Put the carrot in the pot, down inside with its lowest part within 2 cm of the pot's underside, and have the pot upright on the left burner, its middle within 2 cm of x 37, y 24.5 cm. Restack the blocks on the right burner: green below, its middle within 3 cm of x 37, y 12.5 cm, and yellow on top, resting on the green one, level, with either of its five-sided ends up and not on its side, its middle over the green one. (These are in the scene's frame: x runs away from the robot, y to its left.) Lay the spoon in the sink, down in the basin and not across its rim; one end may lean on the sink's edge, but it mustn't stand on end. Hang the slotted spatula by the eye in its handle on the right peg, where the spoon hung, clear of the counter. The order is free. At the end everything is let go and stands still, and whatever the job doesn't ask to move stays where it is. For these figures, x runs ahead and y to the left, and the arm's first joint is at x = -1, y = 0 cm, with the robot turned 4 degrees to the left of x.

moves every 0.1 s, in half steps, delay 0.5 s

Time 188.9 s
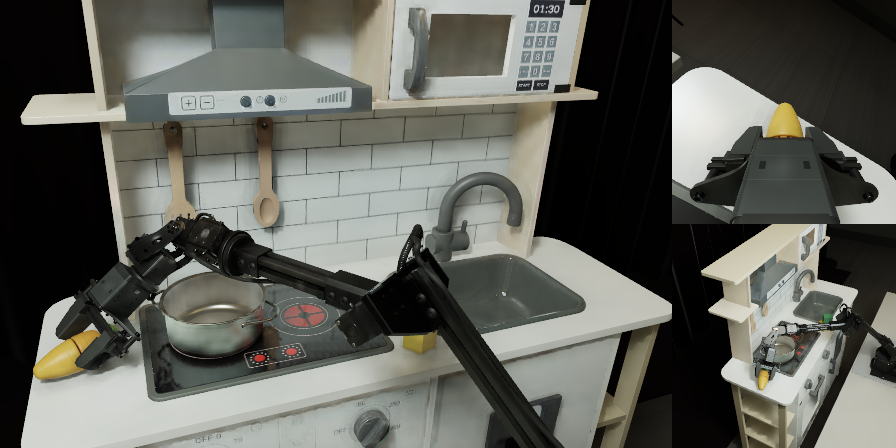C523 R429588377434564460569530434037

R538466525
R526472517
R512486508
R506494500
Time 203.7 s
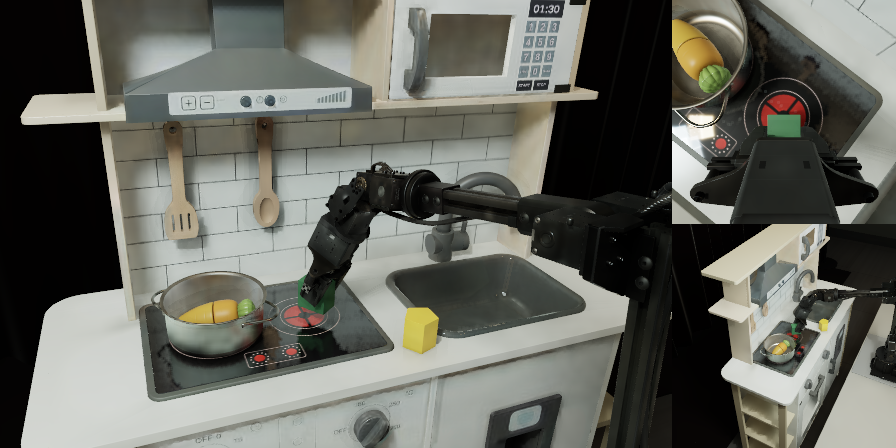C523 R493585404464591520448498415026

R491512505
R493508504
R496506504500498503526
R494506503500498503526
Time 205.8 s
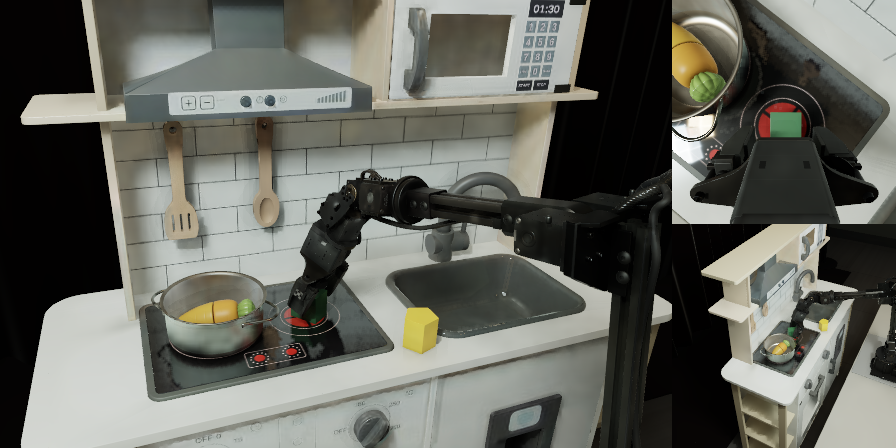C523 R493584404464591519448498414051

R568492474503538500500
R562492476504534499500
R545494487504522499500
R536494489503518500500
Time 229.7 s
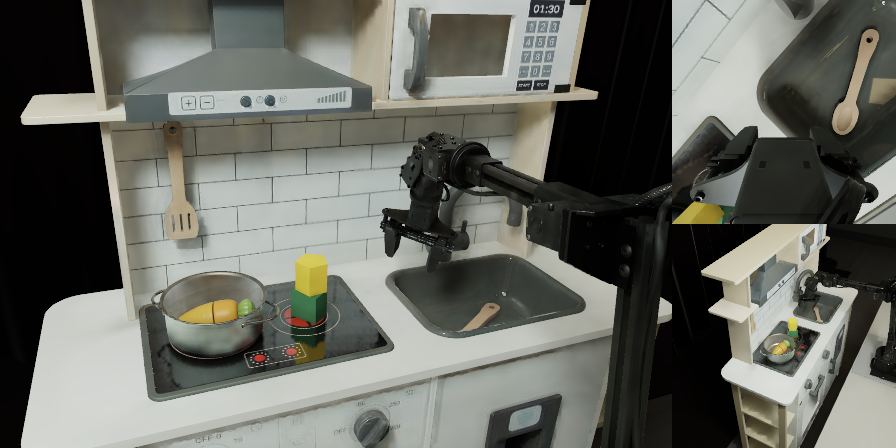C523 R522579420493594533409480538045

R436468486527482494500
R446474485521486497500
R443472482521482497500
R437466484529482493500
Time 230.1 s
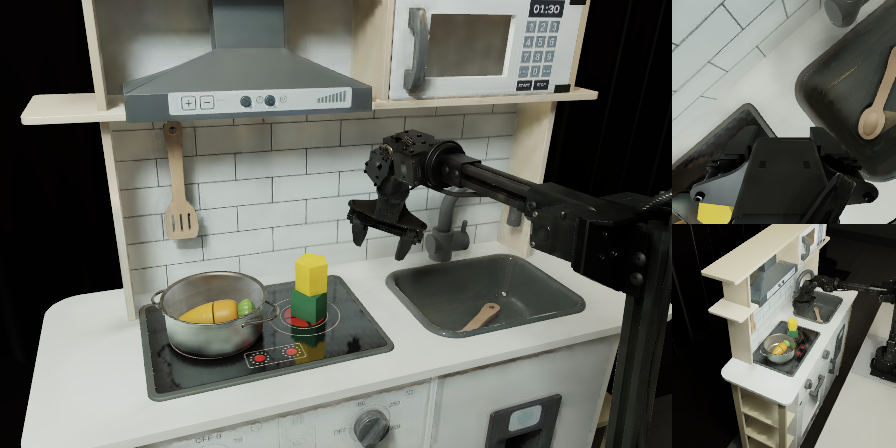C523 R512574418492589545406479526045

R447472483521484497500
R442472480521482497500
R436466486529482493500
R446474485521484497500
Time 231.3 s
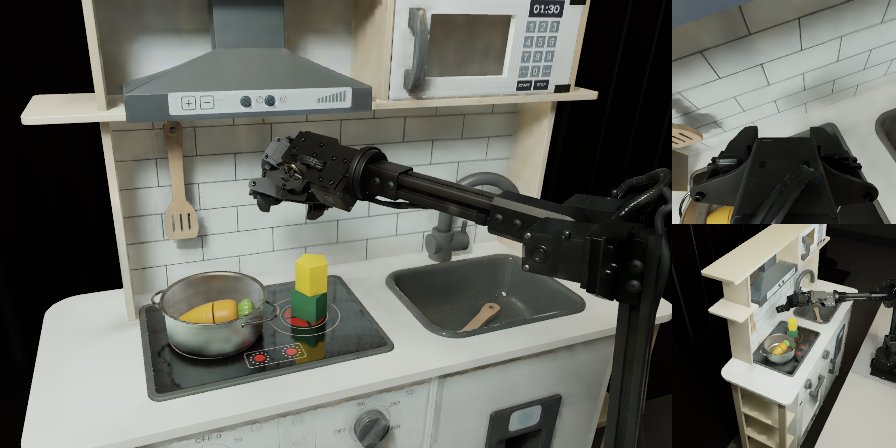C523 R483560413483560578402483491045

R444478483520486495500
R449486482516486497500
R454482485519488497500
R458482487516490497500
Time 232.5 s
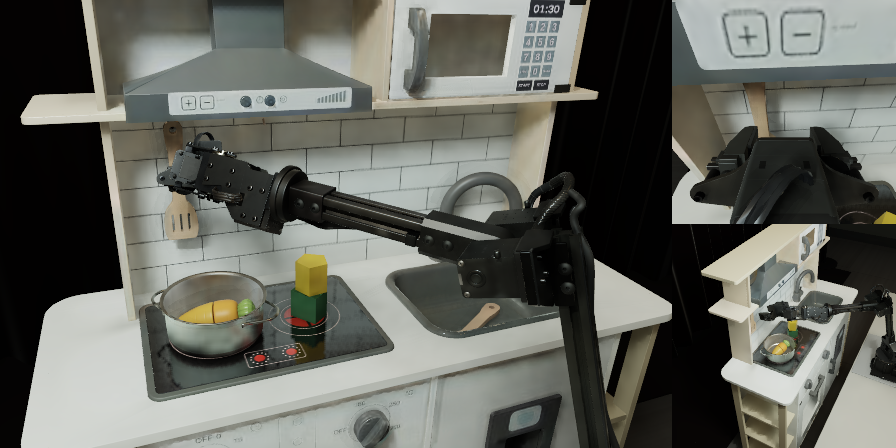C523 R459549410468531590405497468045

R485492489506496497500
R492494491
R495494491
R493496490
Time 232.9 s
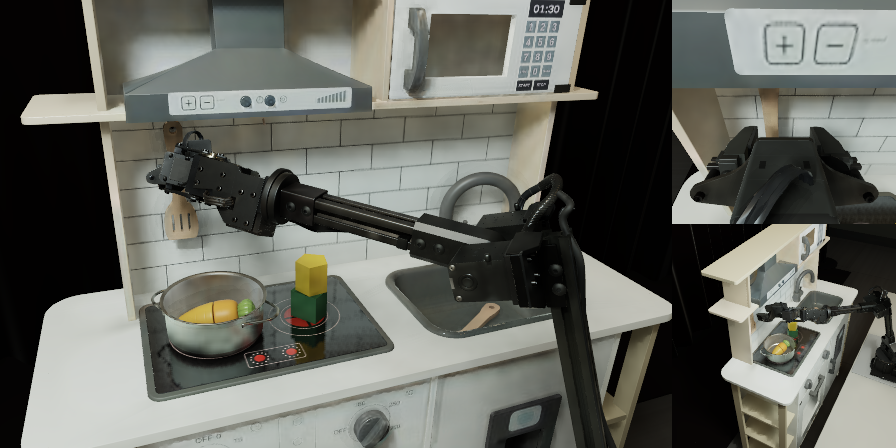C523 R456548410467528590406499465045

R495496491
R495496494
R497498497
hold
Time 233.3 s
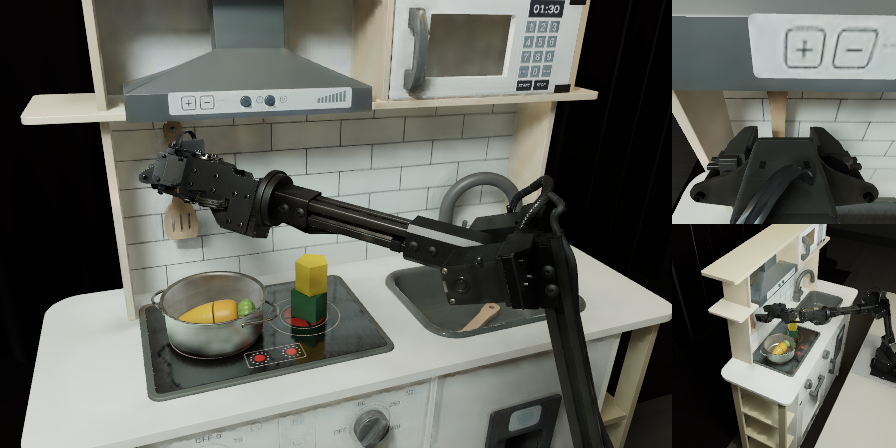C523 R455548409466526590407500465045

hold
hold
R498504518499500501500
R497508532
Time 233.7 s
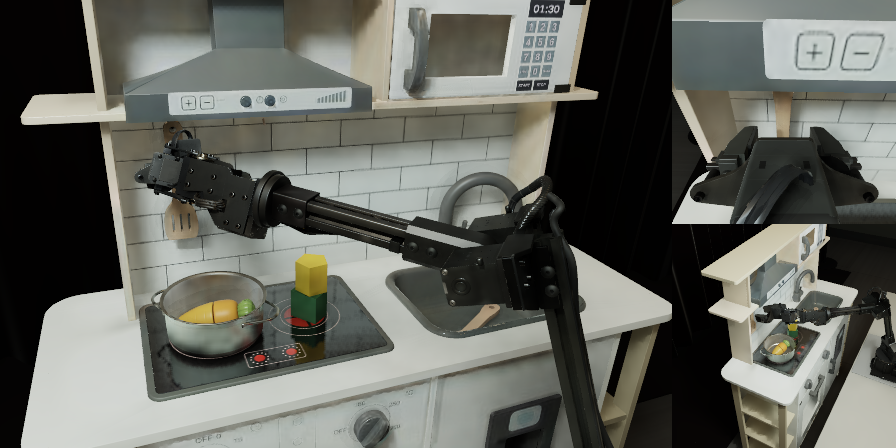C523 R454547408465526590407500463045

R497510538497502503500
R498510531
R501510528
R499508525
R497506524
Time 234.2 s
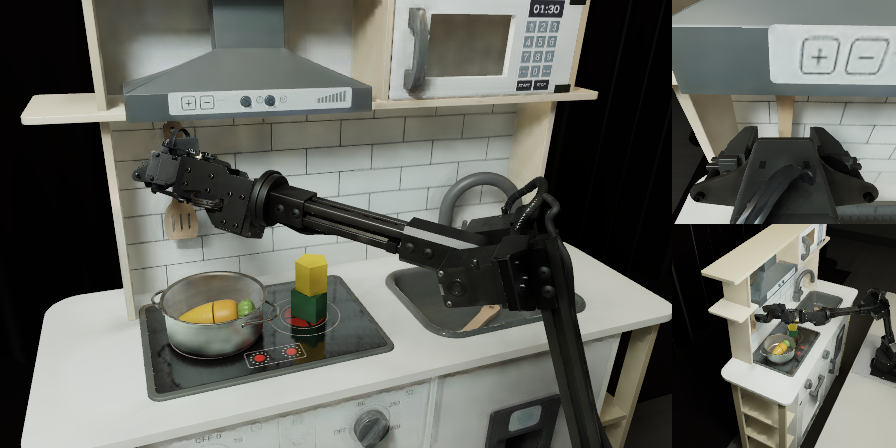C523 R452547409464525590407500463045

R499506523
R500506524
R500506521
R502508520
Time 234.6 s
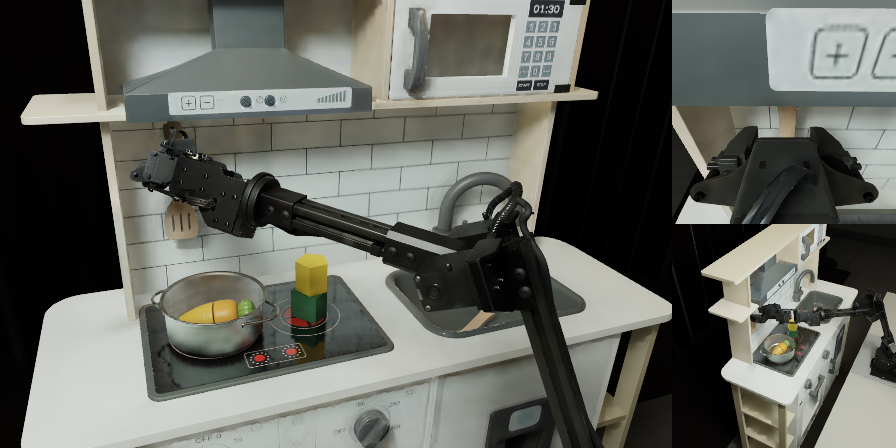C523 R451548413464525590407499463045

R502504514
R504500510
R505500509
R505500509
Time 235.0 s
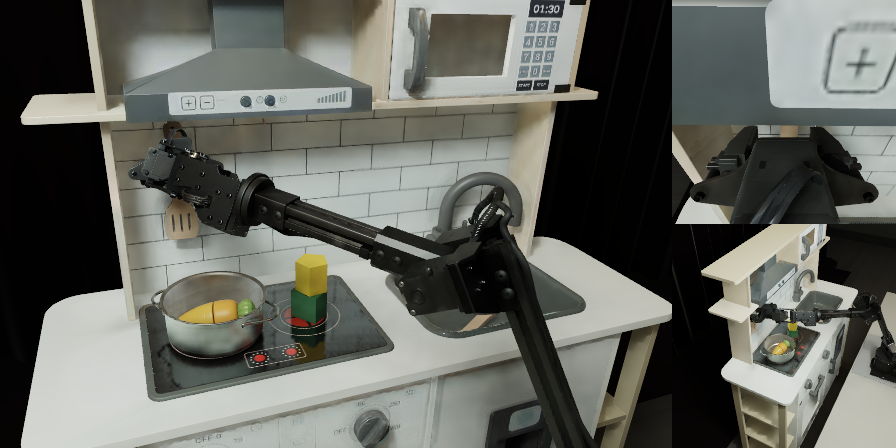C523 R450549416464525590407499463045

R505502509499502499460
R505500509500502500460
R504502507499502501470
R503502503499500501484
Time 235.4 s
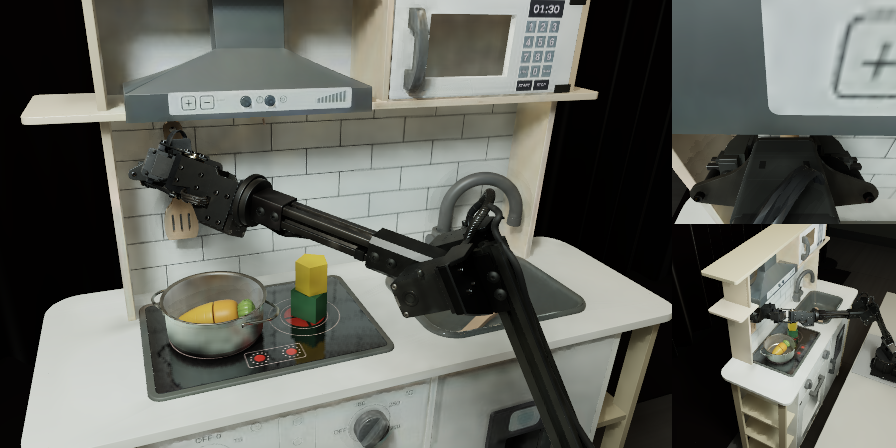C523 R449549417464526590407499463045

R500500500500500500484
R500500500500500500484
hold
hold
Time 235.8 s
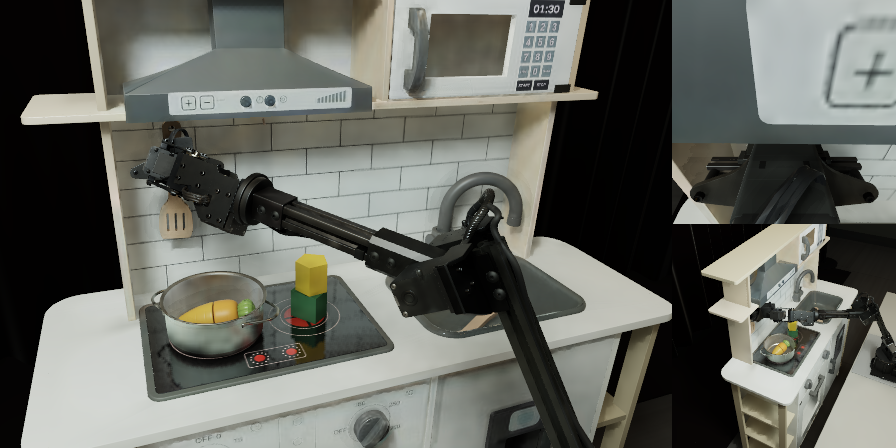C523 R450549418465526590407499464017

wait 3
R508496482
R514496465
R538500471
R563498483
R553484493501500501490
R557476497
R569488502
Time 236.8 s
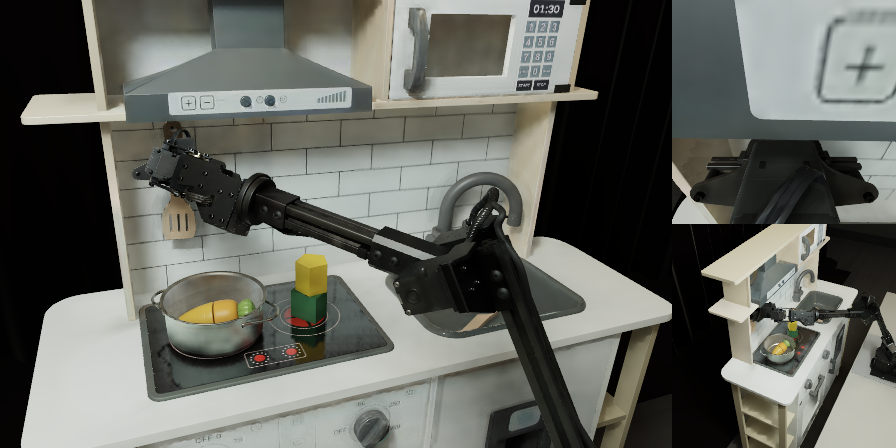C523 R451550416464526590407500463017

R579492504501500501490
R576484512
R567484517
R550488517
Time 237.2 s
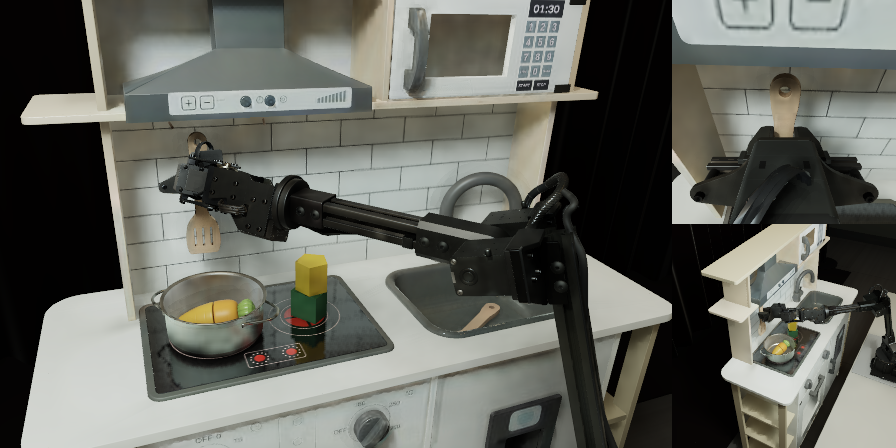C523 R461552413464529589407501462017

R529490523
R510490526
R504498526
R503494521
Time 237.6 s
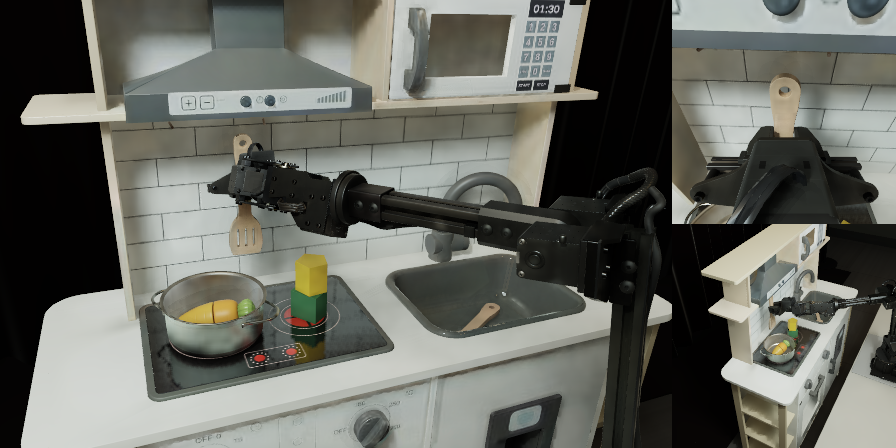C523 R474552416464529588408500462017

R498502518
R496500517
R495500515
R494500514
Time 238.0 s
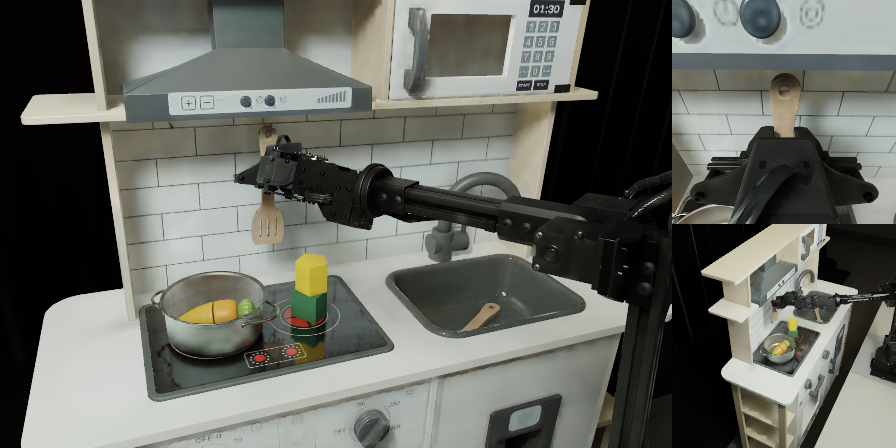C523 R478550419464527589407499463017

R494502514
R495502510
R498500504
hold
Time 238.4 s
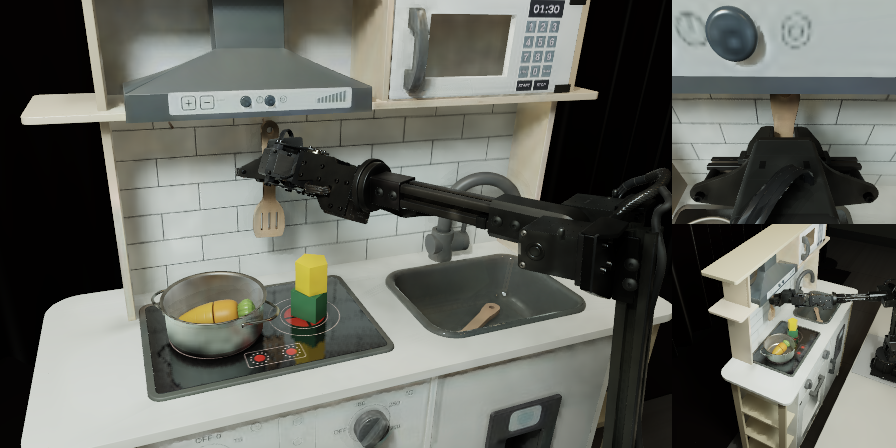C523 R478550423464527589407498463017

hold
hold
R501496504499500499490
R502498509
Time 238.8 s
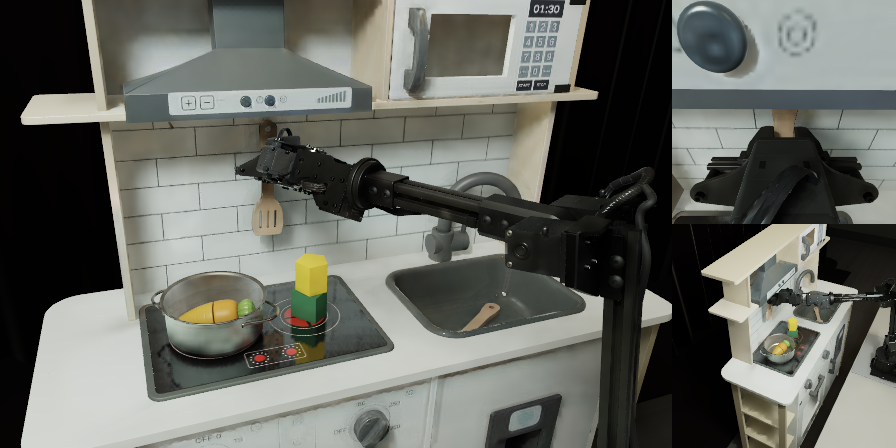C523 R478551425464527589407499463017

R501500513
R498500515
R497504511
R495502510
R495502513
R497502511
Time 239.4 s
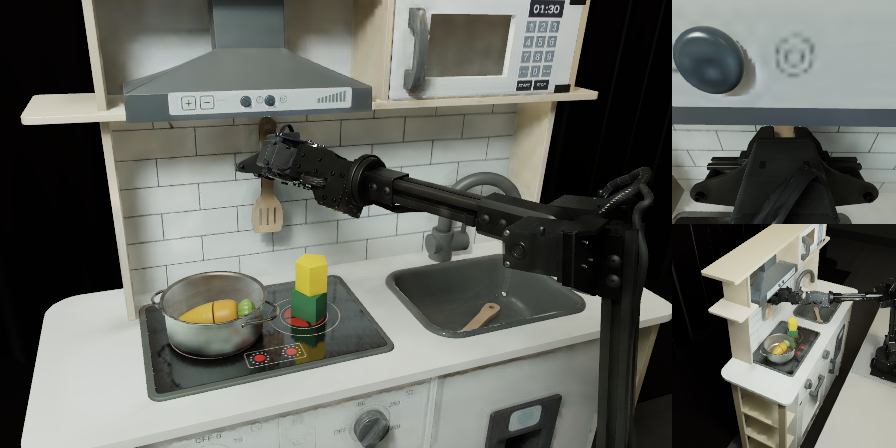C523 R478550426464528589407499463017

R498502510
R497502511
R497500511
R501502507
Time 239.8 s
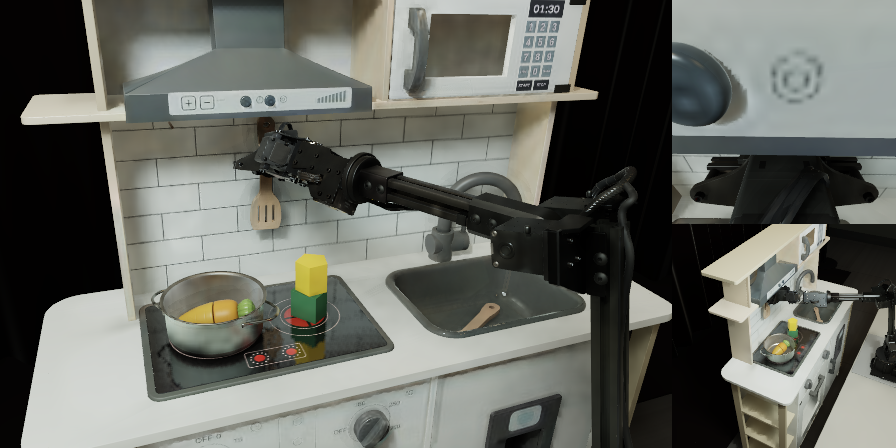C523 R476549428464528589407499463017

hold
hold
hold
R500502500501500499519
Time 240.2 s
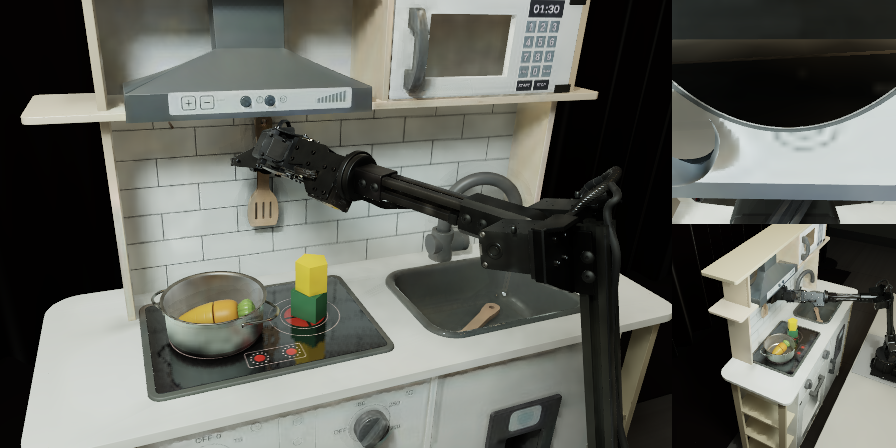C523 R476549430464528589407498463017

R500500500500500500519
R500502500500500500514
hold
hold
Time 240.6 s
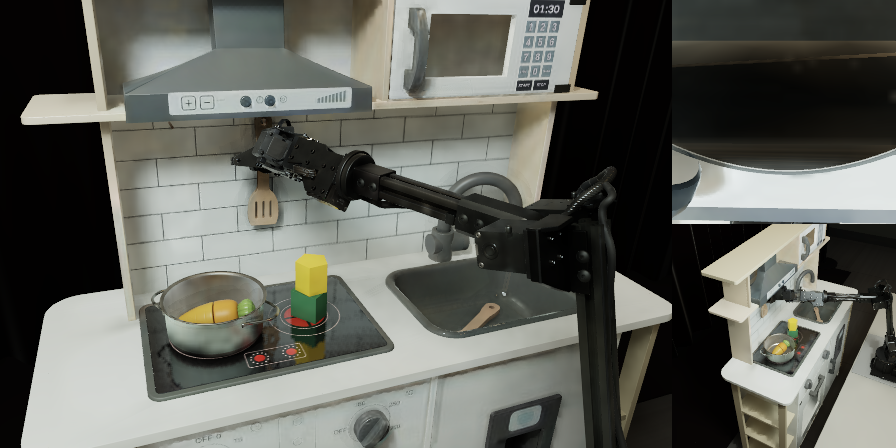C523 R476549430464528589407499463017

hold
hold
R507496475
R514494450
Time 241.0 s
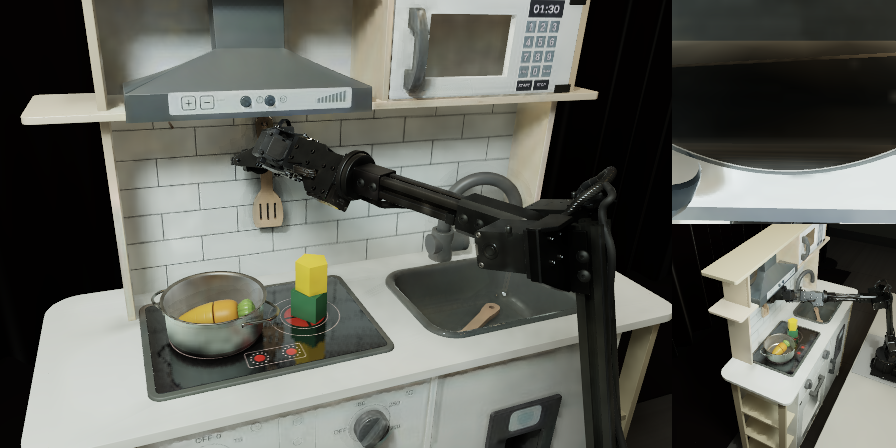C523 R476549430464528589407499463034

R516488437
R514476436
R511482441
R512486454
R507488469
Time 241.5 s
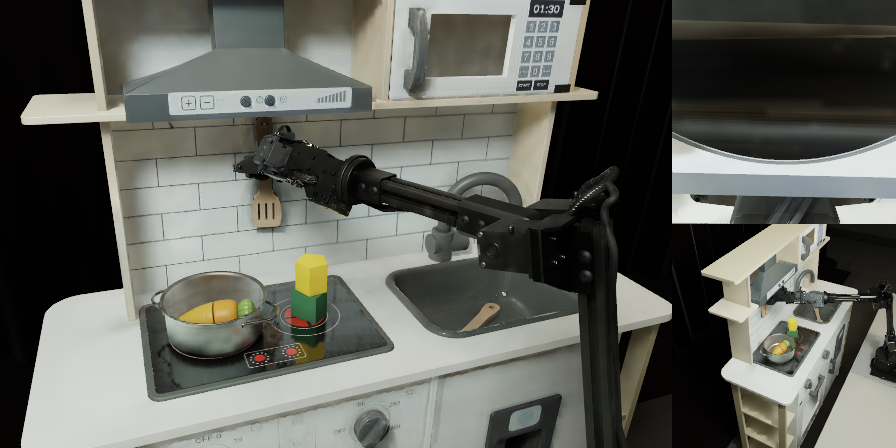C523 R478553429466530589407501464034

R506490473
R506494473
R506494473
R504492478
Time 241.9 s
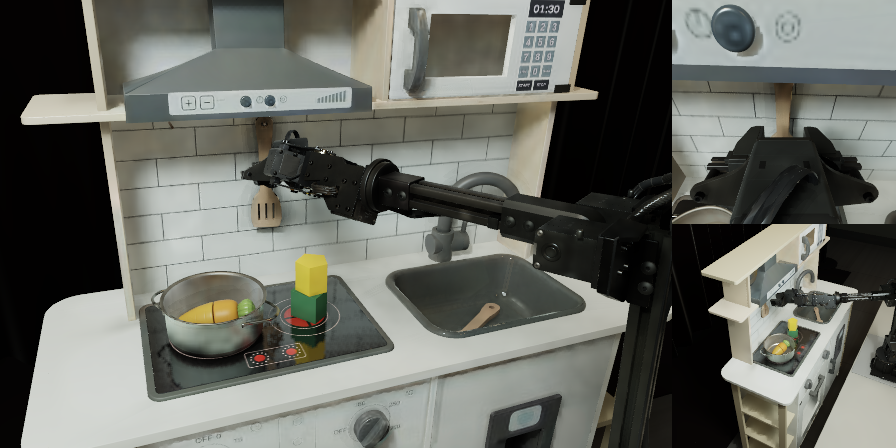C523 R481550419465528589407501463034

R505492479
R504494478
R504494478
R504494483
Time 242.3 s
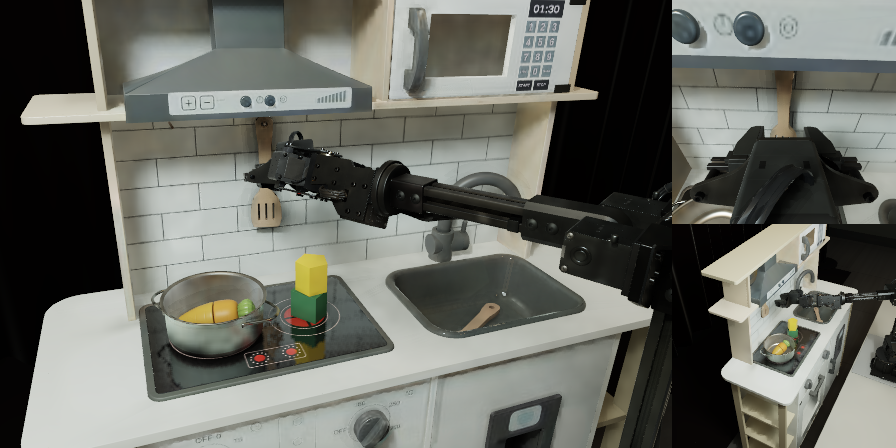C523 R482549415464528589407501463034

R503494489
R502496493
R502498493
R500496492
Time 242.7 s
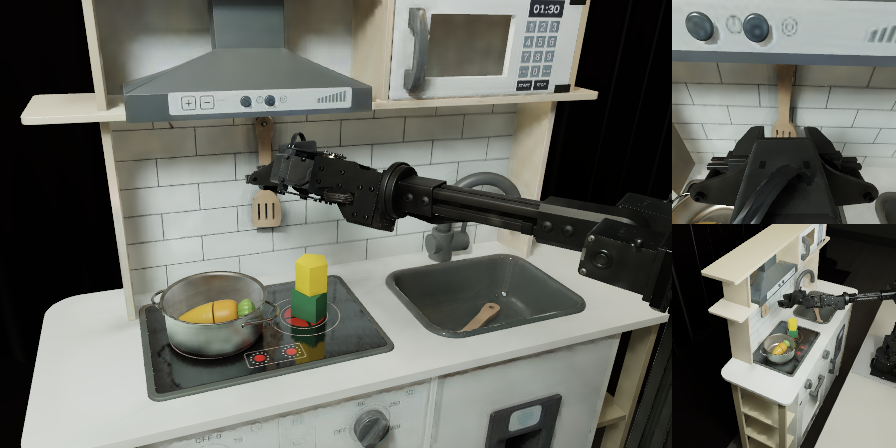C523 R483549412464528589407501463034

R502498493
R499498496
hold
hold
hold
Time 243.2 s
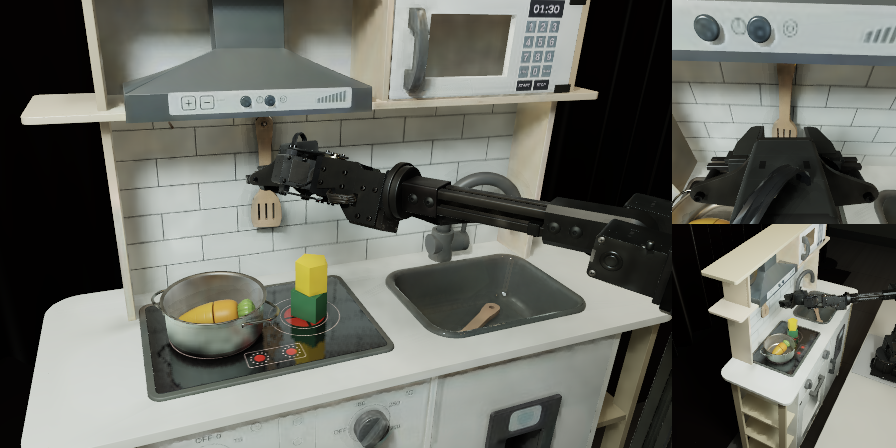C523 R483548411465528589407501463034

hold
hold
hold
hold
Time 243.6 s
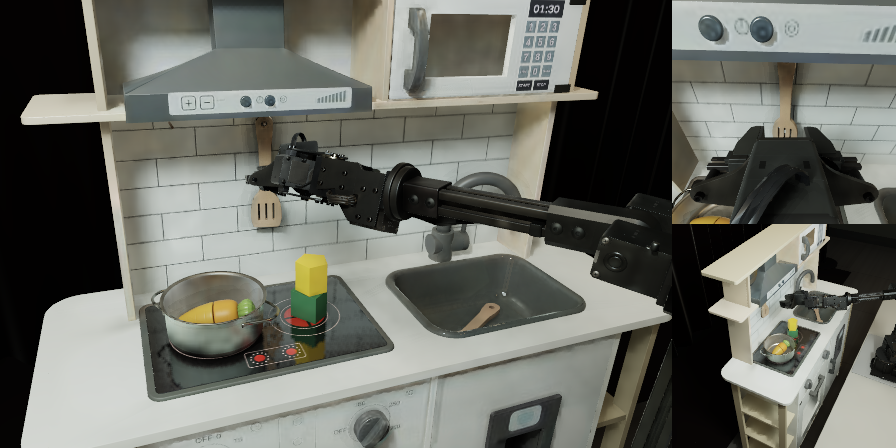C523 R483548411464528589407500463034

hold
hold
hold
hold
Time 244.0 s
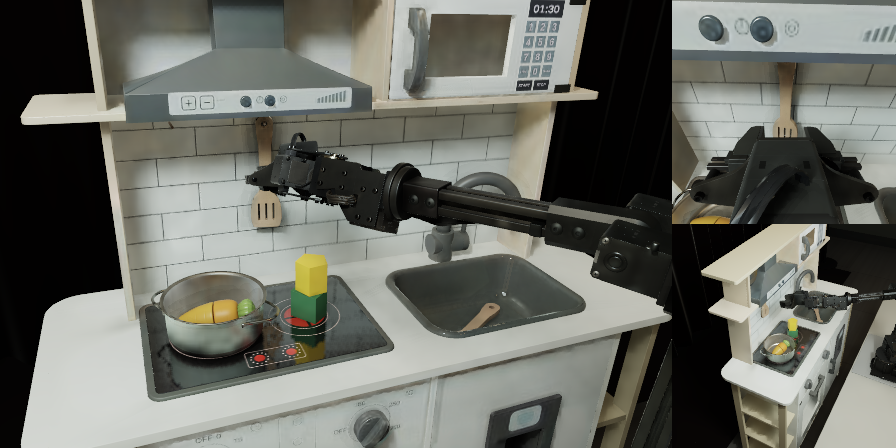C523 R483548411465528589407500463034

hold
hold
hold
hold
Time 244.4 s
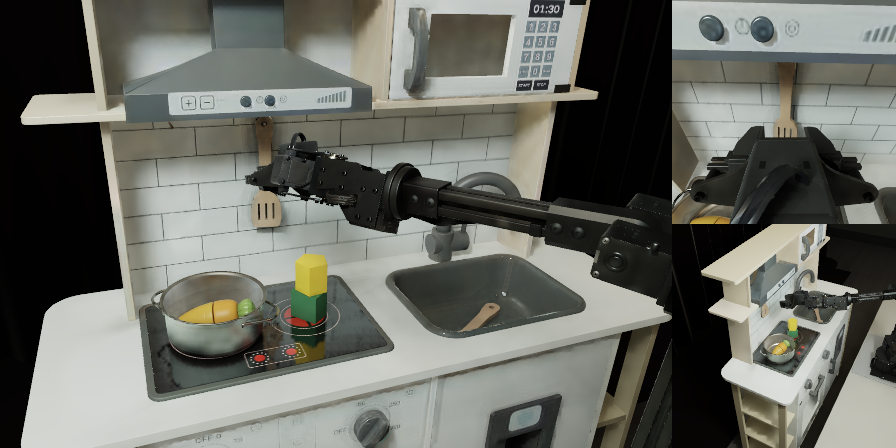C523 R483548410465528589407500463034

done
